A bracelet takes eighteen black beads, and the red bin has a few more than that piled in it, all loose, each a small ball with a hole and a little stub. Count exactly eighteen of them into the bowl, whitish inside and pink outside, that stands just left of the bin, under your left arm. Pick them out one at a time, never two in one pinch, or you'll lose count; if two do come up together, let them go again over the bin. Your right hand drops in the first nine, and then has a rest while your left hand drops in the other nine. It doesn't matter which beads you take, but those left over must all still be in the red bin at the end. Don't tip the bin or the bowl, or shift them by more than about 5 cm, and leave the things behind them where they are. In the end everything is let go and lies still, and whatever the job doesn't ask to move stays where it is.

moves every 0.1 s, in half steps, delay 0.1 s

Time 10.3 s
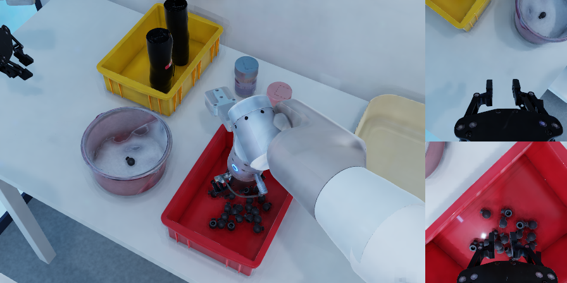C554 R507703366490597524593500537022e548609285 L417671409547588508517500401027e334626346

hold
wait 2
R498520508500508500500
R495540512500516500500
R492548507498510501500
R494542506
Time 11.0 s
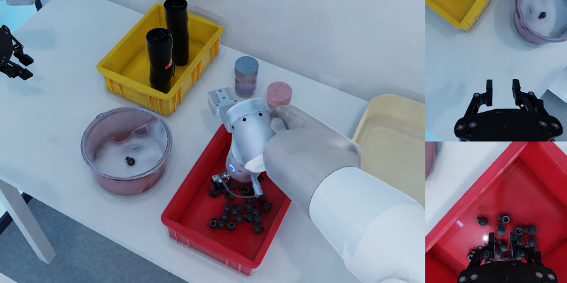C554 R507708369492597525595500531022e546611287 L417671409547588508517500401027e334626346

R497530504
R497522502e491498512
R498512501500500500478e493492508
R503502501499500498478
R500498500500500500489
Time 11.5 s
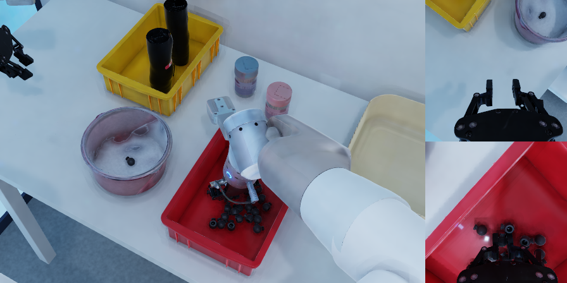C554 R506713369492597524595500531012e545613290 L417671409547588508517500401027e334626346

R500500500500500500489
R500500500500500500489
R502482495
R504464491
R507430484
R510404481
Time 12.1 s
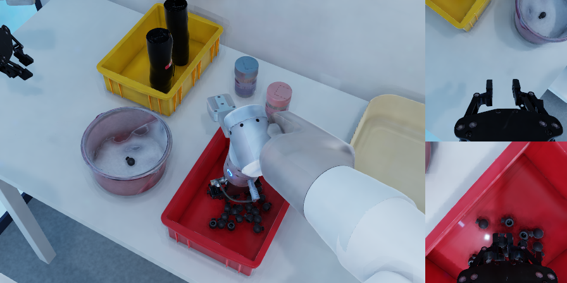C554 R506708367492597523595501531011e546610288 L417671409547588508517500401027e334626346

R509414488
R508438493
R504470495e500470491
R503488501e497478499
hold
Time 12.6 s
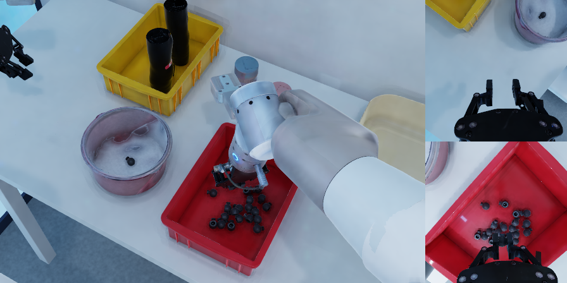C554 R508693365492597524595500530011e548602283 L417671409547588508517500401027e334626346

hold
hold
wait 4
R481498511502496499490
R462496519503494501490
R427484538506488503490
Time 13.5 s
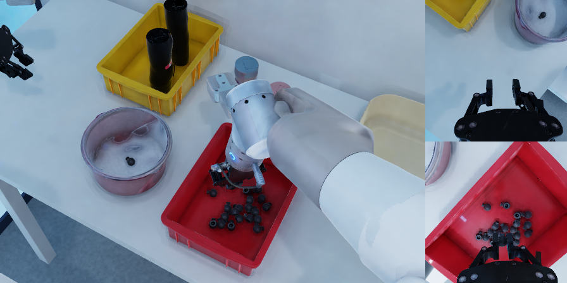C554 R505693366492597525595500532011e547600285 L417671409547588508517500401027e334626346

R404476553509484504490
R386474559509482504490e445490565
R386476559507482505490e439492564
R387488560509480504490
R387500560509482504490
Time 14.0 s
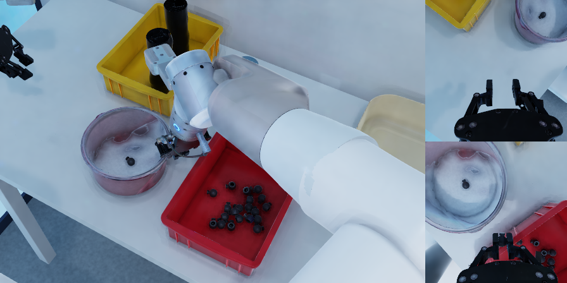C554 R478687381483594531588500547011e534601299 L417671409547588508517500401027e334626346

R391536551507482505490
R397558550507482505490
R417582537505484504490
R434592530506484503490
R462574514504490503517e472570516
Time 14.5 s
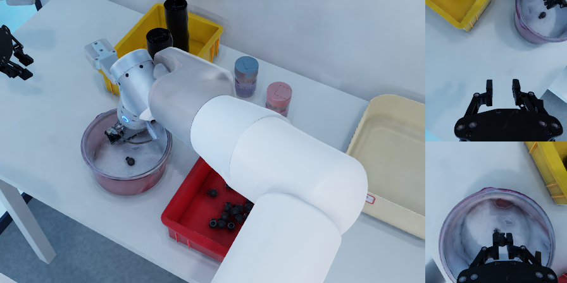C554 R456699392475591534581500559011e520609310 L417671409547588508517500401027e334626346

R477552504501494502517e487560505
R487524501497498504513
R495508498
hold
hold
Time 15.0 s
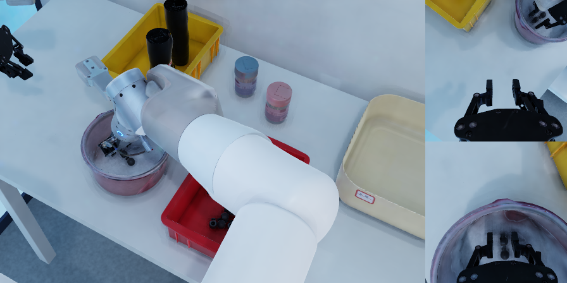C554 R452708393473590533578500563027e516618312 L417671409547588508517500401027e334626346

hold
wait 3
R511484499
R519468494499496498500
R543436487498490497500
R562414484497486495500
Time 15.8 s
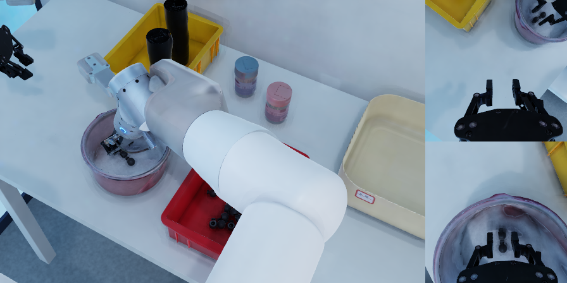C554 R455702391472591530575501566027e520613310 L417671409547588508517500401027e334626346

R588416481498488492500e554440465
R600430474498488492500e557446459
R605456467496486493500
R613476469498486492500
R616502465496488493500
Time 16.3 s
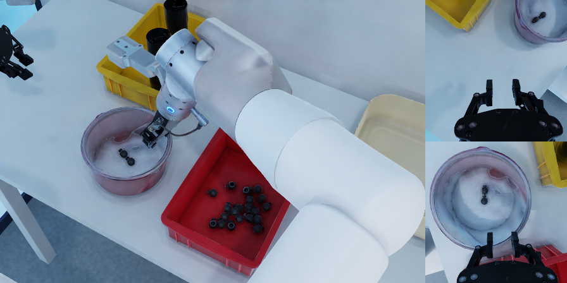C554 R476688384473593524566499575027e530602303 L417671409547588508517500401027e334626346

R617518463494488494500
R611534461493488492500
R609544465495488491500e534514470
R598550466494488494500e529524475
R588556465494490497500
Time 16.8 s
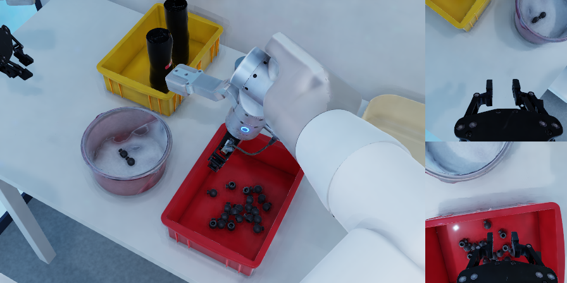C554 R505696375477596516554499584027e539599294 L417671409547588508517500401027e334626346

R562544475495492496500
R541528484
R517514493
R509506495
hold
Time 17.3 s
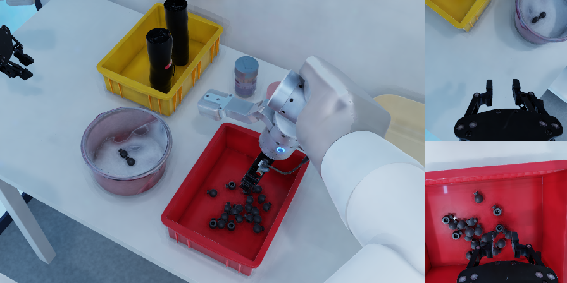C554 R514702371478597514551499586027e542602292 L417671409547588508517500401027e334626346

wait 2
R495522498
R488542500
R487548501
R488542502
R492530502
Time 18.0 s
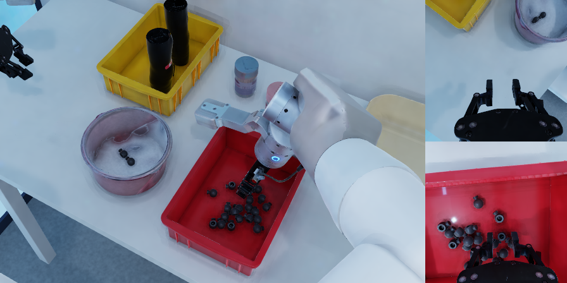C554 R513709372478597514552499586027e541606294 L417671409547588508517500401027e334626346

R494522501
R497512502500498500473
R498504501500498500473
R500502500500500500483
R499502498500500500483
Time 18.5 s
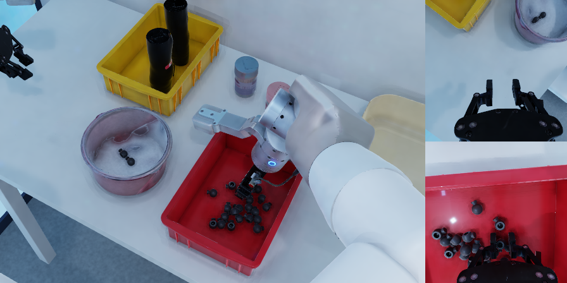C554 R512712372478597514551500586018e540607294 L417671409547588508517500401027e334626346

R499502498500500500483
R503484498
R509466495
R518430492
R524404489
R521414497
R516436500e512478477
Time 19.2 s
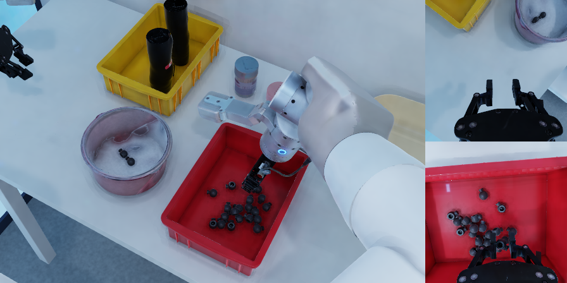C554 R516697369478597513551500586018e543601290 L417671409547588508517500401027e334626346

R506468499e508496486
R501488502
hold
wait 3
R477496508
R456494515501502502490
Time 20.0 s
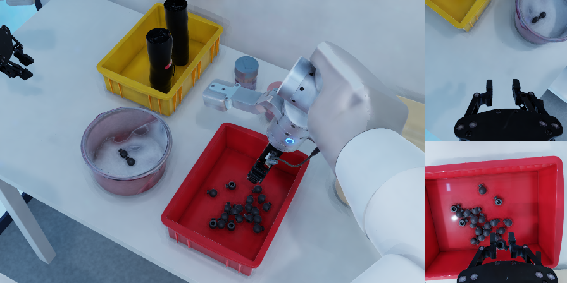C554 R516693369478597513552500586018e543599289 L417671409547588508517500401027e334626346

R411486529503500505490
R382480536505502509490
R364476539505500509490
R364478539505500509490
R363490542505500509490e456540549
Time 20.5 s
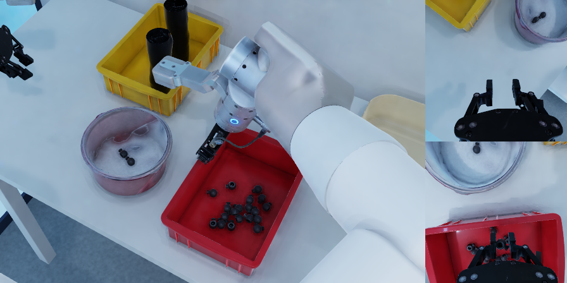C554 R489688379473595518554499584018e536602297 L417671409547588508517500401027e334626346

R365504541505500509490e451552552
R365536536504502511490
R372558532503502510490
R395582524502502508490
R412592519502500508490
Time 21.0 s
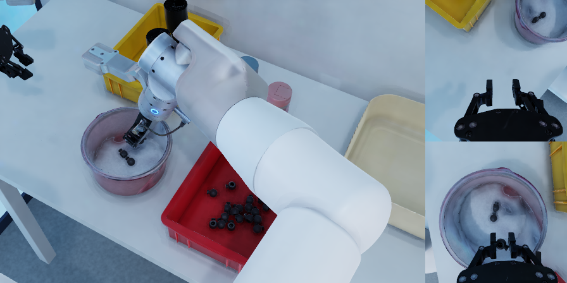C554 R461694388468592523556498583018e525612308 L417671409547588508517500401027e334626346

R443576509499500507514
R467554502500500504510e478554505
R488526502501502502508e493534499
R491510496
R496502500
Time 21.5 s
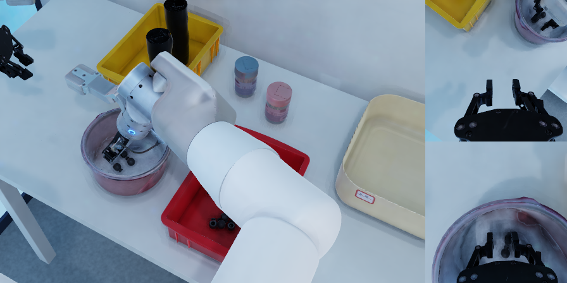C554 R451708391464590525557500583027e517624311 L417671409547588508517500401027e334626346

hold
hold
hold
hold
R510482497499500498500
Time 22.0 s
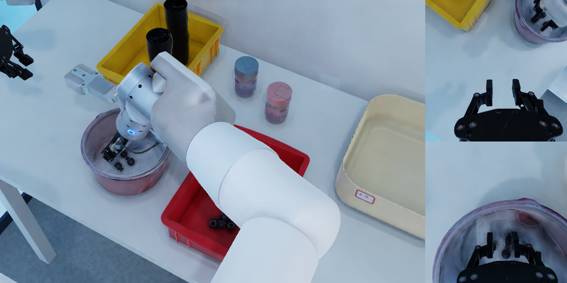C554 R451708391464590525557500582027e517624311 L417671409547588508517500401027e334626346

R519462494498500497500
R551428488496502493500
R575406483494504490500
R599410481495504487500
R611424477495504487500
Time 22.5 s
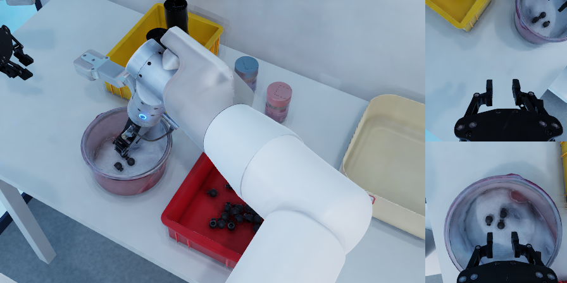C554 R461694386469593520558501582027e524615308 L417671409547588508517500401027e334626346

R626458471493504488500
R634480469493504488500
R632514466492504486500
R626534467493504488500
R608558468491504489500
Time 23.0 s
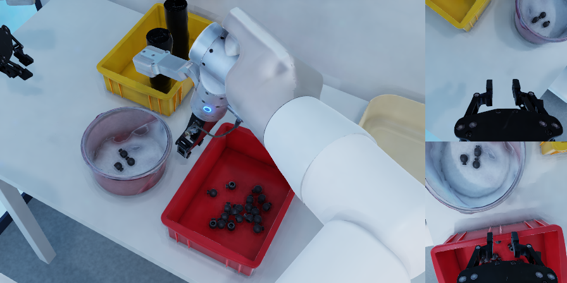C554 R491689378480597515560500580027e535604299 L417671409547588508517500401027e334626346

R594568471493506488500
R559558479493504492500
R533544486495502496500
R513522495
R505510497
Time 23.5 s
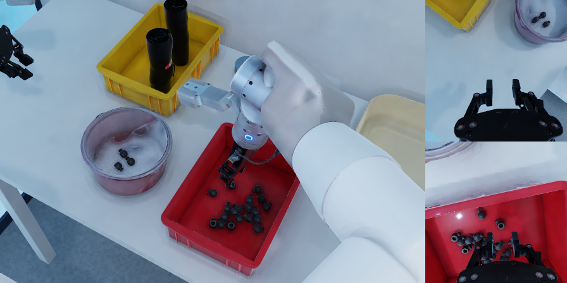C554 R507701374487599511562500579027e539607296 L417671409547588508517500401027e334626346

hold
hold
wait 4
R498522501500492500500
R495542503500484500500
R493548499498490501500
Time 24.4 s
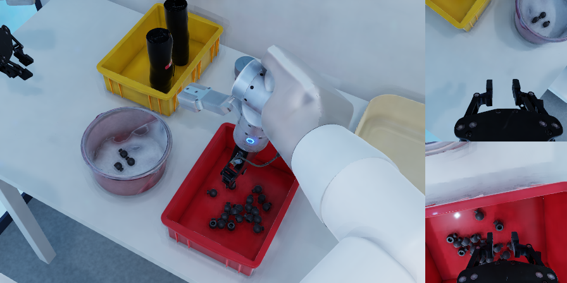C554 R508706374487599510557499582027e538609297 L417671409547588508517500401027e334626346

R494540501
R497528502
R496520500
R498510501500500500473
R500504500500500500473
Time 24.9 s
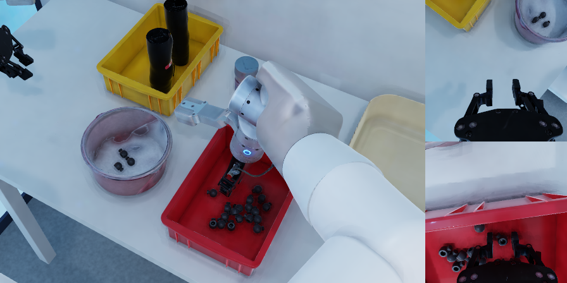C554 R507712374486599510556500583022e536612299 L417671409547588508517500401027e334626346

R500500500500500500485
R500500500500500500485
R500500500500500500485
R503482498
R505464497
R513428495
R517402493
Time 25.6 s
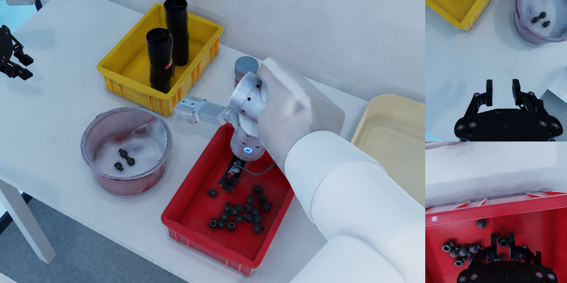C554 R507708373486599509556501583016e537610298 L417671409547588508517500401027e334626346

R516412500
R511436503
R504468500
R501486502e506502494
R500494500e505508497
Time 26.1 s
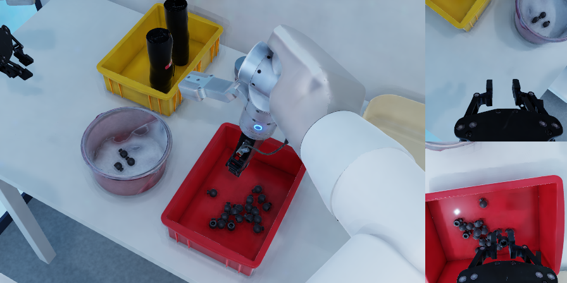C554 R510693373487599510556499583016e539601294 L417671409547588508517500401027e334626346

hold
hold
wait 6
R481498506
R461494512502498503490
R424484524507496508490
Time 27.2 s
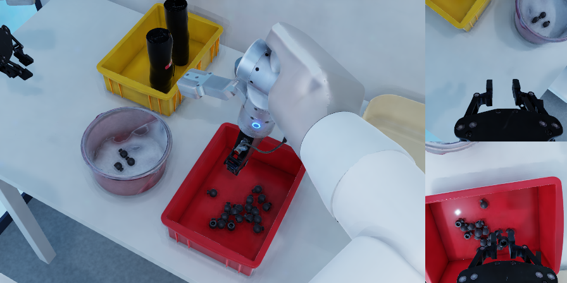C554 R506692374485598510556500583016e538603296 L417671409547588508517500401027e334626346

R401474532508496510490
R383476533507494512490
R382480536507496512490
R382496536507496512490
R381506536509496511490
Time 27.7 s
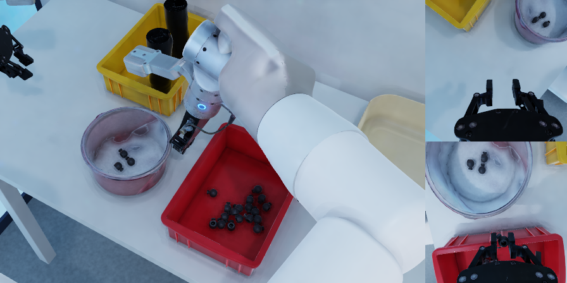C554 R482687381476596515554500584016e532606302 L417671409547588508517500401027e334626346

R388536530507496512490
R395558526505496513490
R421582519505496513490e463580520
R439590513507496512490e469584510
R465574503502500508514
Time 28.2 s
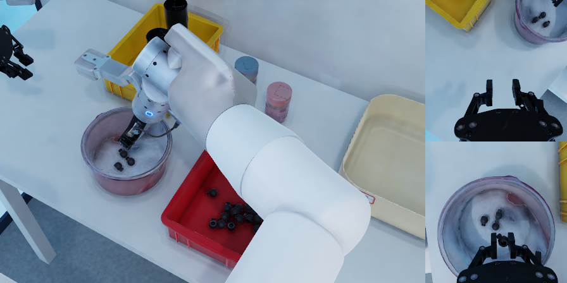C554 R459699389466592522551499586016e522618309 L417671409547588508517500401027e334626346

R478550498498498505512
R492522502501498502509
R499510498
hold
hold
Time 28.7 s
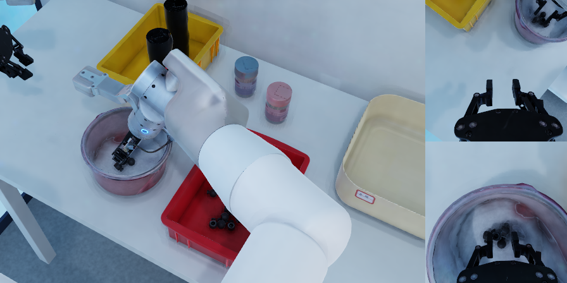C554 R455707389463590522551500586027e520625310 L417671409547588508517500401027e334626346

hold
hold
R508484498
R513464495499504498500
R536430487499506498500
R553408480499506498500
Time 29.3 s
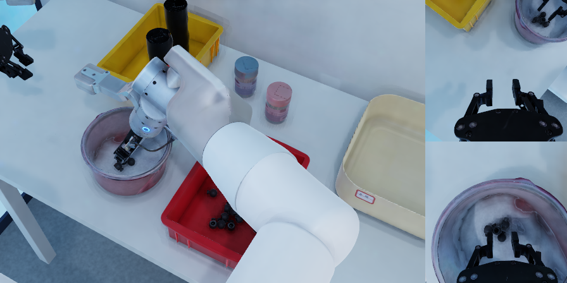C554 R457703388464591521552501585027e523623308 L417671409547588508517500401027e334626346

R581414473501506497500
R593428466501506497500
R606454457498508497500
R610472455500508496500
R611506452498508497500
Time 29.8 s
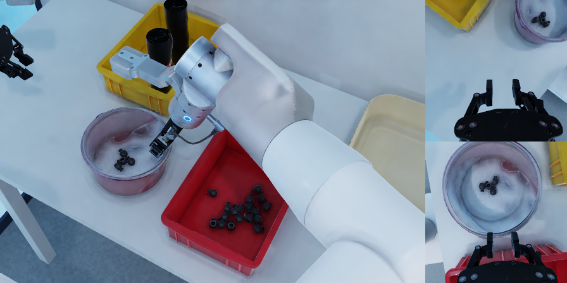C554 R479687379468592522557500582027e538613297 L417671409547588508517500401027e334626346

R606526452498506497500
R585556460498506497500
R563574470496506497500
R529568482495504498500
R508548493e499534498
